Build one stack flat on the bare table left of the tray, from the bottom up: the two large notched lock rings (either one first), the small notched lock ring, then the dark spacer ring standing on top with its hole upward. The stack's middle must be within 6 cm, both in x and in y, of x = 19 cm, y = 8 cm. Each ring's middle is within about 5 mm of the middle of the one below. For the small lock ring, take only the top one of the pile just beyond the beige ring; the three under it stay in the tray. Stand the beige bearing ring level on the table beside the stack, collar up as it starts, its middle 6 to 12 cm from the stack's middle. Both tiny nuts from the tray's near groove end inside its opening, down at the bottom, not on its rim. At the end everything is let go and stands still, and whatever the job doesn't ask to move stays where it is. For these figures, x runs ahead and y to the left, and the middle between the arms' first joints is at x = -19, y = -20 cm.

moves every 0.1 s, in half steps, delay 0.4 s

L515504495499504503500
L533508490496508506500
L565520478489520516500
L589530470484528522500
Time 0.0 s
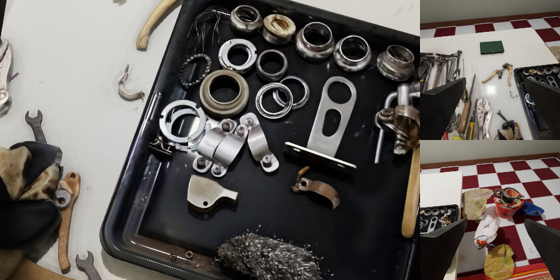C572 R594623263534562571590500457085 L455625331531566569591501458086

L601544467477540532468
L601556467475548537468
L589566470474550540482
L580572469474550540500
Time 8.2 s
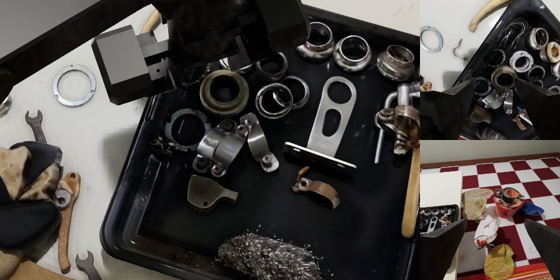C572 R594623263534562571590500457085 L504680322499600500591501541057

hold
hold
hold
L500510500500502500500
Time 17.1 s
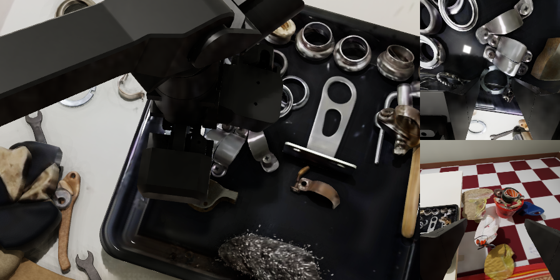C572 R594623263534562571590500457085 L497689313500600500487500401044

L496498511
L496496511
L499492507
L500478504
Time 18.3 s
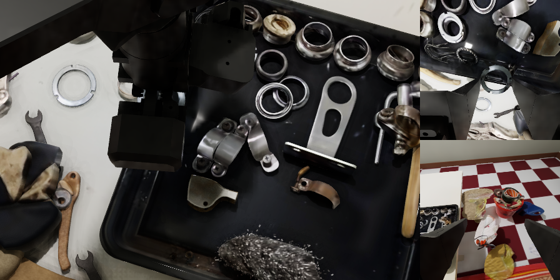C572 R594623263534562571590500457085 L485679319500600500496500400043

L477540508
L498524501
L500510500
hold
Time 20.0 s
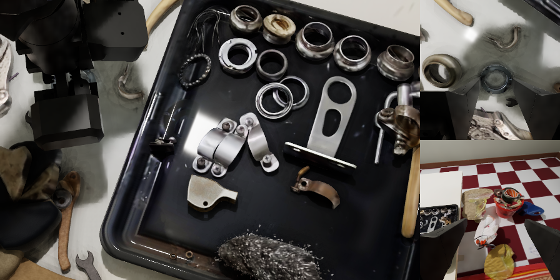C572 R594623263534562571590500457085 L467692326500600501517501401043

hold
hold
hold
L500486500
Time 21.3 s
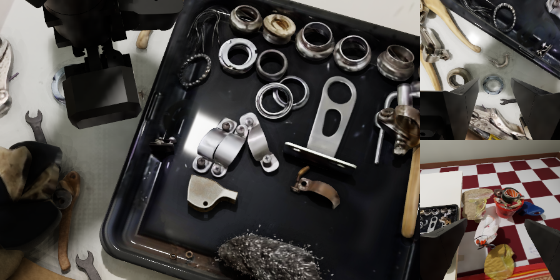C572 R594623263534562571590500457085 L482680328505600502525501403042

L569504507502492495500
L539514505
L514512503
L505504502
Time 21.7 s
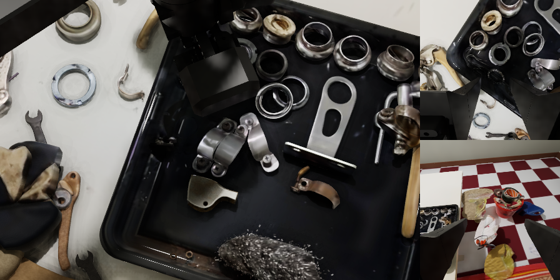C572 R594623263534562571590500457085 L505679331511599505536500407042

hold
hold
hold
hold
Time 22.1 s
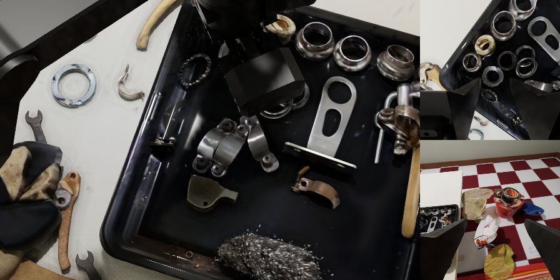C572 R594623263534562571590500457085 L510681332512599505538500408042

L500506500500502500500
L499514503
L500520500
L499520503500502500500
L500518500
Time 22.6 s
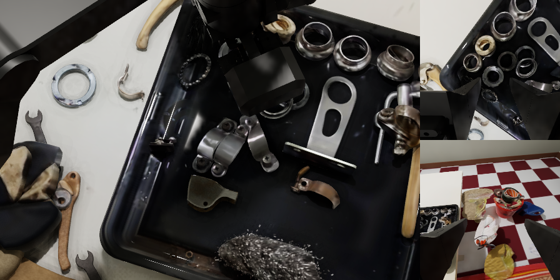C572 R594623263534562571590500457085 L510682332512599505538500408042

L500516500
L499508498
hold
hold
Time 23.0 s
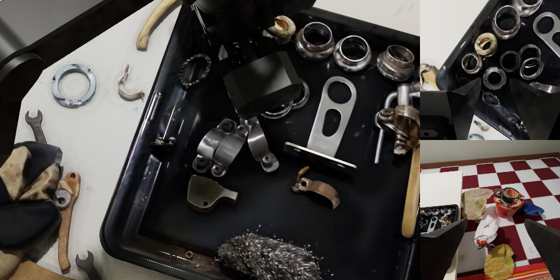C572 R594623263534562571590500457085 L510685332512599505537501407042

hold
hold
L502500499500500500495
L502502499500500500495
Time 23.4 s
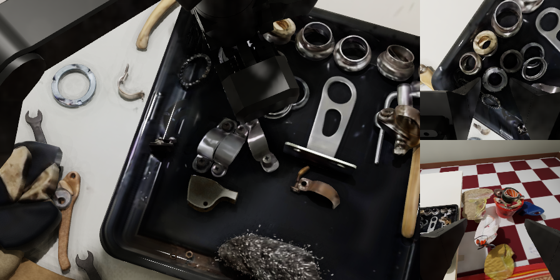C572 R594623263534562571590500457085 L510686332512599505537500407042

L501500502500500500492
L500500500498500501492
L500500500500500500495
L500500500500500500492
L500502500500500500495
L500500500500500500495
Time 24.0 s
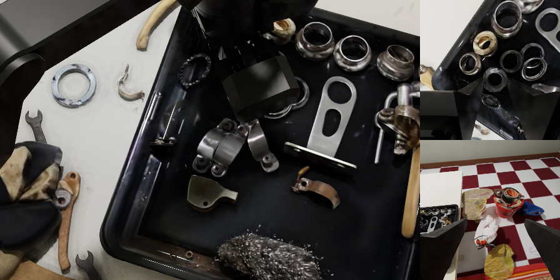C572 R594623263534562571590500457085 L510686332512599505537500407033

L500488500500500500506
L498476501
L474466496
L447464493500498500500
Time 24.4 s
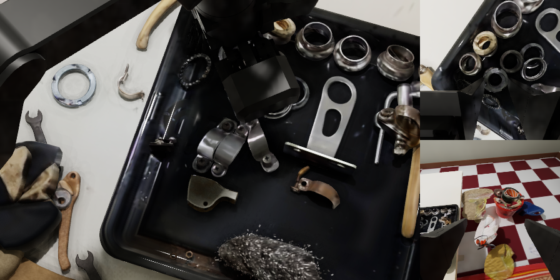C572 R594623263534562571590500457085 L510686332512599505537500407032

L409480487500490500500
L384498485500484500500
L373506483500480500500
L373504483500478500500
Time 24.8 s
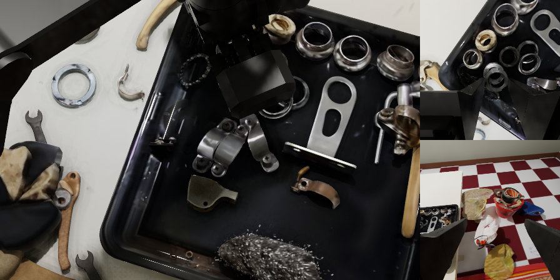C572 R594623263534562571590500457085 L505681331512599505537500407032

L388516483500484500500
L400530485500488500500
L439538490
L474538496
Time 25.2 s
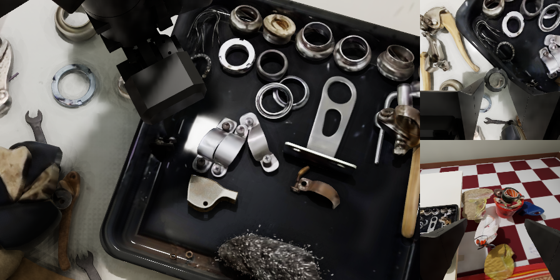C572 R594623263534562571590500457085 L481679328511599507549500413032

L496522500
L497508499
hold
hold
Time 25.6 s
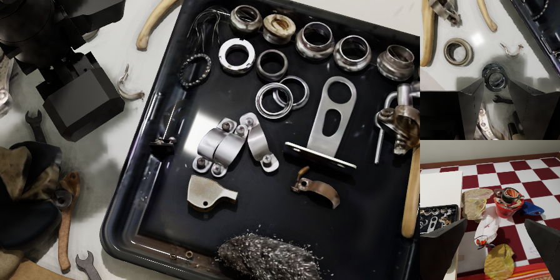C572 R594623263534562571590500457085 L467686326511599508554500416032

hold
L499506503
L496514502
L498518501
L500518500
L500516500
L500516500
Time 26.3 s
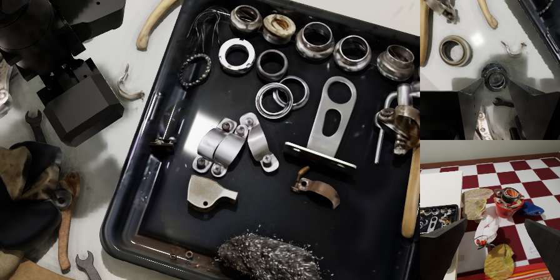C572 R594623263534562571590500457085 L467688326511599508554500416032

L500510500
L500504500
L501500502500500500514
L502500499500500500507
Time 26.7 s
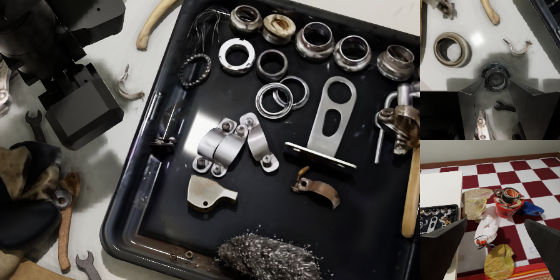C572 R594623263534562571590500457085 L467691326511599508554500416032

hold
L500500500500500500495
hold
hold
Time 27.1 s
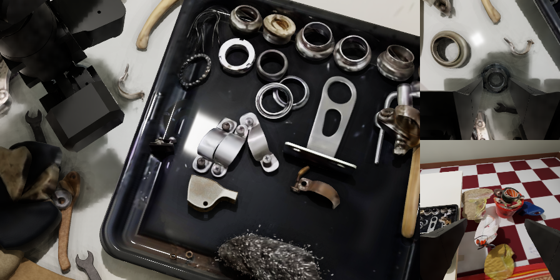C572 R594623263534562571590500457085 L467691326511599508554500416044

hold
hold
L502482499
L504464500
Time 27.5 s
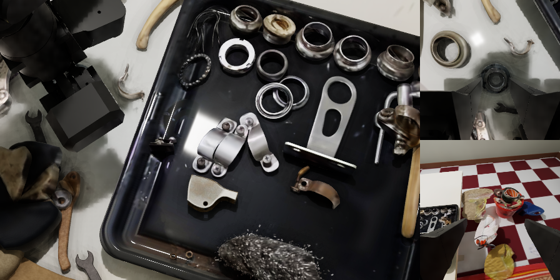C572 R594623263534562571590500457085 L467691326511599508554500416038

L539444505
L574434505503496497500
L610452507502492495500
L628478508502490495500
L637494508502490495500
L637496508504492494500
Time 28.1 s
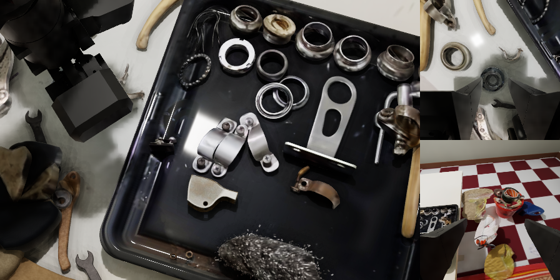C572 R594623263534562571590500457085 L474682327512599508554500416038

L626496508503492497500
L621496508503494497500
L583506505
L549516503
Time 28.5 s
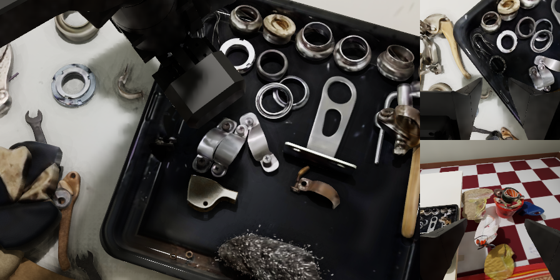C572 R594623263534562571590500457085 L501679329515598511560500420038

L519514503
L505504502
hold
hold
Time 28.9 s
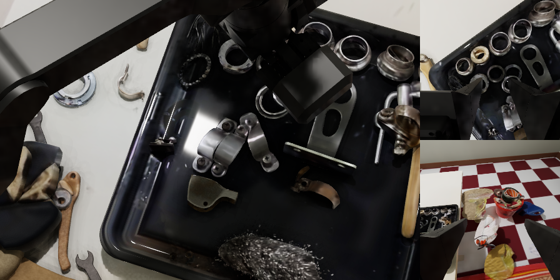C572 R594623263534562571590500457085 L518681330516598512562500421038

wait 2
L501508502501498497500
L501514502503498497500
L503518501503500497500
L502516499503500497500
L502516499
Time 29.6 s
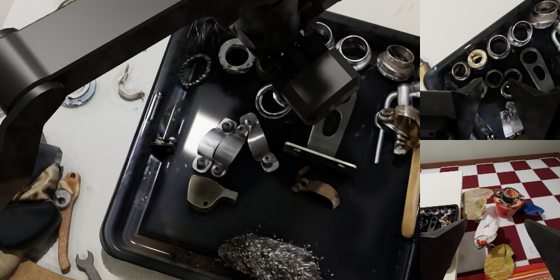C572 R594623263534562571590500457085 L519682330516598513562500421038

L500514500
L502508499
hold
L500502500500500500495
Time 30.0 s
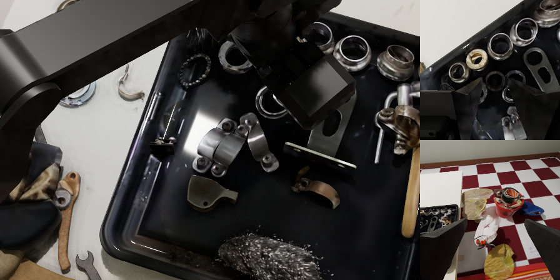C572 R594623263534562571590500457085 L519686330518597515562500422038

L502502499500502500495
L501502497500502500492
L500502500500500500492
L500502500500500500495
